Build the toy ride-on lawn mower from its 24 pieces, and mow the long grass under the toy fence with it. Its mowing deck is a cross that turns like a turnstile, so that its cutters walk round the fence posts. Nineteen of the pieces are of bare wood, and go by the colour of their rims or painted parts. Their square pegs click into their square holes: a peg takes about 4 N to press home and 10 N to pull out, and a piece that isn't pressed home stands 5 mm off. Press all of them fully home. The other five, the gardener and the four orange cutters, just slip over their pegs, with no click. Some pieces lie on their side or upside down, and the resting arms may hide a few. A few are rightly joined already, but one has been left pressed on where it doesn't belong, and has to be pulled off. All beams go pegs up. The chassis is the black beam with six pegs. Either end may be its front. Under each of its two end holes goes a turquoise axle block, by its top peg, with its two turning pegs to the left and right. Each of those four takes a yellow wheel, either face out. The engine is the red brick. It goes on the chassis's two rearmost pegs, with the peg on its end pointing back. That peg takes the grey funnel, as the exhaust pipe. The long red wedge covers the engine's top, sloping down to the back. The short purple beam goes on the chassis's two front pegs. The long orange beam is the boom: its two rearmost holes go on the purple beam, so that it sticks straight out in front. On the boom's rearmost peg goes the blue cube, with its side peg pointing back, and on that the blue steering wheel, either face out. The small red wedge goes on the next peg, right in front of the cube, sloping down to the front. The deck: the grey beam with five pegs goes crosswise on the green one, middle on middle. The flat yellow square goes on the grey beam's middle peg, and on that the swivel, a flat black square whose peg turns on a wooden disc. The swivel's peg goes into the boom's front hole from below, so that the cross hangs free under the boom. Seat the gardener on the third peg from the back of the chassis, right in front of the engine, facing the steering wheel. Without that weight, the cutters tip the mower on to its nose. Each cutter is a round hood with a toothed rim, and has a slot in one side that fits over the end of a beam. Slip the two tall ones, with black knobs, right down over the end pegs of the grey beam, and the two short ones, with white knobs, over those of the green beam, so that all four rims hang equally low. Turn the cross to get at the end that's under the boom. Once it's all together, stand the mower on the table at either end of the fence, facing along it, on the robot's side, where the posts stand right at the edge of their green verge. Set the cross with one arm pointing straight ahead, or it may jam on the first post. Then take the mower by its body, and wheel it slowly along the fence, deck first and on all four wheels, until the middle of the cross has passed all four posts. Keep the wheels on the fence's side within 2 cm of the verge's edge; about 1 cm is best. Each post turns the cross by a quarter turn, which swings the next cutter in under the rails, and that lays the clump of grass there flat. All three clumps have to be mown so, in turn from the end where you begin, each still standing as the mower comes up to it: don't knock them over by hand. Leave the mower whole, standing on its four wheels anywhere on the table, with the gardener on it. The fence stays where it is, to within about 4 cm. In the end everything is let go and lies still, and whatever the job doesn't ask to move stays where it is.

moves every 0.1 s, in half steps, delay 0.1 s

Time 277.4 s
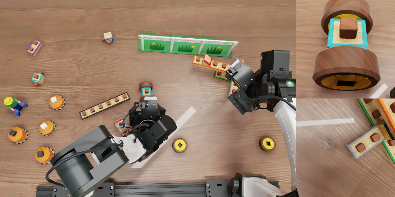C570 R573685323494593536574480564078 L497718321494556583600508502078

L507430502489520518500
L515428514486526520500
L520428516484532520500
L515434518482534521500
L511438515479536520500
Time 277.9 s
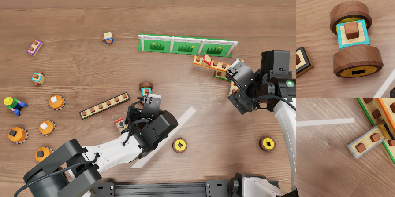C570 R573685323494593536574480564078 L495710319493567574595526486078

L506440517477538518500
L502442518477538518500
L494446519476540517500
L487452519474542515500
L479456520472542512480
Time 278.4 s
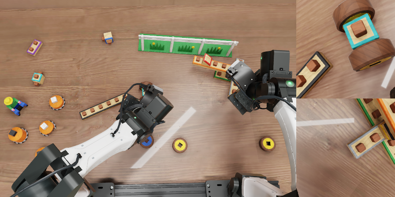C570 R573685323494593536574480564078 L490705320492581559584537461078

L477456520472542510480
L473458520472544505491
L469460521471546501500
L465464520469548496500
L464466519468550492500
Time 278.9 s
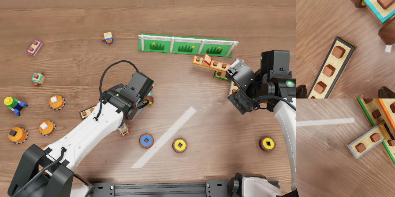C570 R573685323494593536574480564078 L478701323494592538571531437059

L463474517470552485500
L465478514472552480500
L483480512483542480500
L492478513490538478500
L492476509492534477500
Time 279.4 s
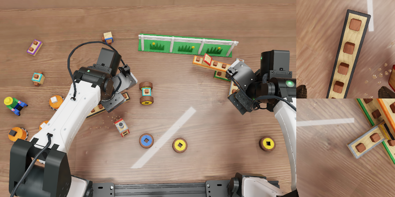C570 R573685323494593536574480564078 L468700325506598519557513419059

L485476511494530477500
L489476512497526478500
L498476511500522481500
L504484511501518485500
L506490513504514486500
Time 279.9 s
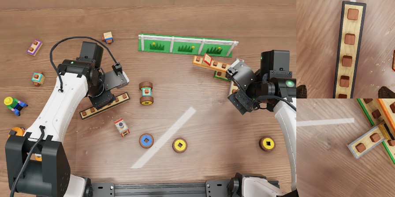C570 R573685323494593536574480564078 L464700325515598512548503412059

L506496511502512487500
L505498509502510487500
L505500509502508487500
L505496509502506489500
L506494504501504491500
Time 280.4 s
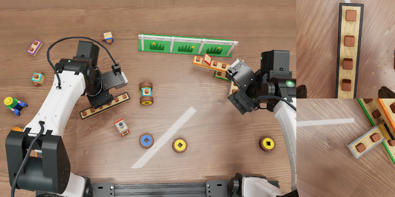C570 R573685323494593536574480564078 L463701325519598510544501410059

L508492504502504493500
L506490504502502493500
L506490504502502493500
L506490504502502493500
L506492504502502493500
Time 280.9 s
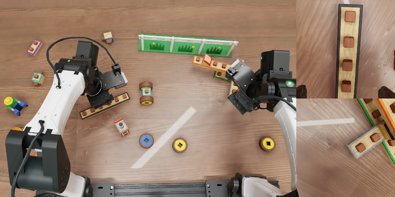C570 R573685323494593536574480564078 L464701325521597510544500410059

L504492505
L502492506
L502494506
L501494504
hold
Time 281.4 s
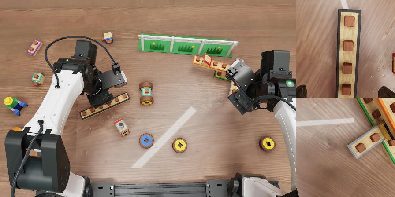C570 R573685323494593536574480564078 L464700326523597511543500410059

hold
hold
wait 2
L508524499498502501500
L518548498
L527576491494504502500
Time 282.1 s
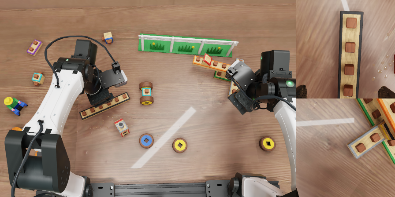C570 R573685323494593536574480564078 L465701329524596514543502410059

L528596471486504503500
L528590463484502503500
L521578468487500505500
L516566473491498503500
L511554475491498503500
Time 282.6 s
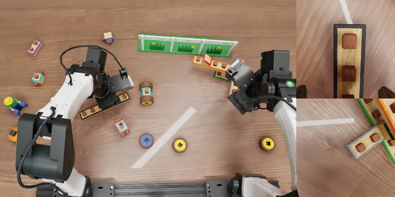C570 R573685323494593536574480564078 L469715329524596511541500409059

L508550474491498505500
L509546476491500505500
L509544476491500505500
L506544475491500505500
L504536475493500504500
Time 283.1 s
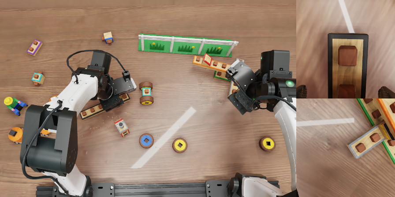C570 R573685323494593536574480564078 L471720329524596510541499409059

L502528474493500504500
L501524472493500504500
L499520479495498504500
L497518486498498505500
L495514491499496504500
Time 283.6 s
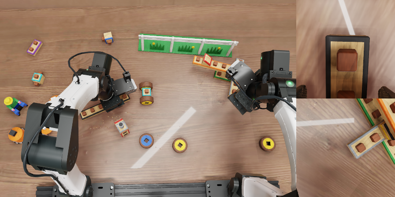C570 R573685323494593536574480564078 L471721329525596511541500409059

L495514491
L494514487498498505493
L495514487498498505493
L495514487
L497514484498498505500
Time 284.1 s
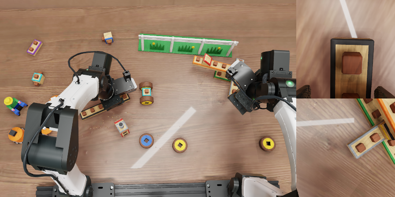C570 R573685323494593536574480564078 L471721330525596512542500409052

L495514485496498506500
L494516483495498504500
L494514483495498504494
L497512486497498503494
L498506494
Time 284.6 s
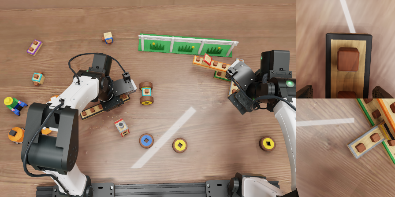C570 R573685323494593536574480564078 L470723328523597511543500410047

hold
hold
hold
L504500499500502500494
L504500499500502500494
hold
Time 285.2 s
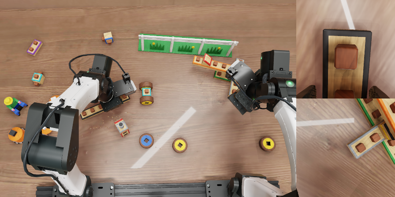C570 R573685323494593536574480564078 L470723328523597511543500410041

hold
hold
hold
L500500500500500500460
L500500500500500500460
L500500500500500500470
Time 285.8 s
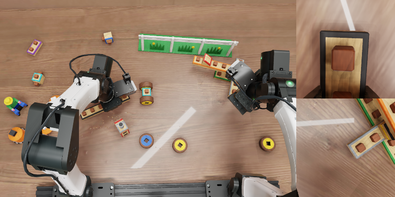C570 R573685323494593536574480564078 L470723328523597511543500410031

L500500500500500500470
L500500500500500500470
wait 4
L501480508504500499490
L503462516508500497490
L501448516508502497490
L503432520510502499490
L503414522512508498490
L504404518512514498490
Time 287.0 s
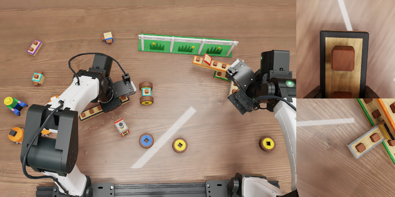C570 R573685323494593536574480564078 L470719326522597507542497409031

L517388526516526497490
L531376536520534495490
L555394551523542492490
L567418553523542492490
L558448539516536492490
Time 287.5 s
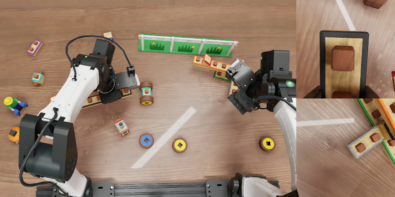C570 R573685323494593536574480564078 L476702330523597508524503403031

L550478529508530493490
L544492523502524495490
L543492526504522494490
L537488521504516492490
L525492519504512492490
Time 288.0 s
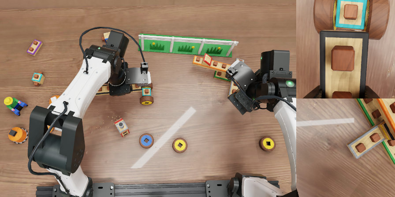C570 R573685323494593536574480564078 L483702333524597506509504400031

L518496515504506492490
L515500512504506492490
L515502512504504492490
L513508506502504493490
L511514501499504496490
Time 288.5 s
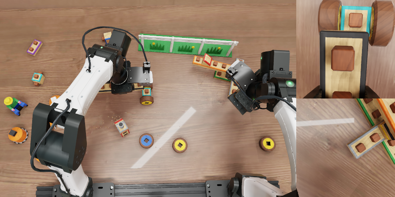C570 R573685323494593536574480564078 L484703335525596508507507400031

L509512497497504497490
L509508497497504497490
L508504497
L506504498
L506504498
L506502498
L506502498
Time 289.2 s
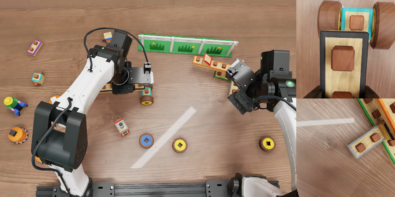C570 R573685323494593536574480564078 L485705335525597507506506400031

L504502499
hold
hold
hold
hold
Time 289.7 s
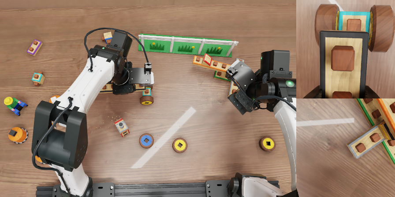C570 R573685323494593536574480564078 L485705335527596506505505400031

hold
L513498500499498504490
L523498499499498509490
L530496500499498511490
L524488509504496511490
L516480516506494511490
L506486517505494509490
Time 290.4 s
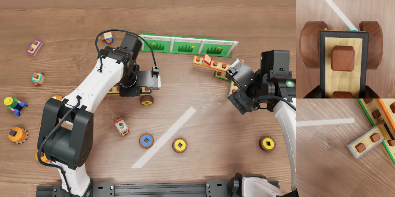C570 R573685323494593536574480564078 L491706332523597503503502400031

L499494517503494509490
L494500515503494508490
L496500514503494508490
L496494514504496505490
L496492514504496505490
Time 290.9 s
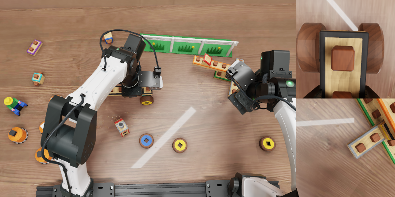C570 R573685323494593536574480564078 L491709332521598501503500400031

L498488513504496505490
L499488515506496504490
L499486515506496504490
L499486515506496504490
L498486513505496502490
